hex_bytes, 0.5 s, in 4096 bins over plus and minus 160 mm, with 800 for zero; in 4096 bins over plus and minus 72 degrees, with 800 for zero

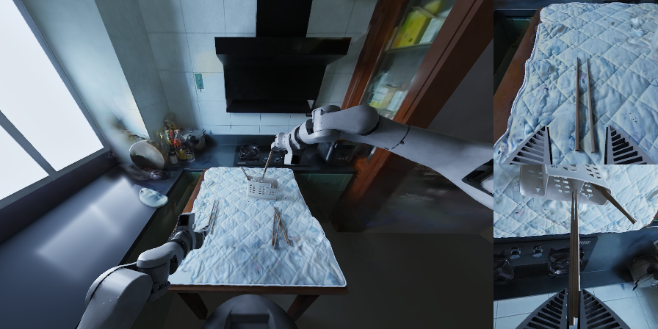R 141 314 626, -21 59 78, -97 -18 -13, 10. L -209 598 382, 0 67 75, 100 0 0, 60. Base. Camera 699, 0 55 84, 100 0 0

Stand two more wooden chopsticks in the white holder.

79F7ED8BA7FE801750FFF8008008008008008007D0800800800
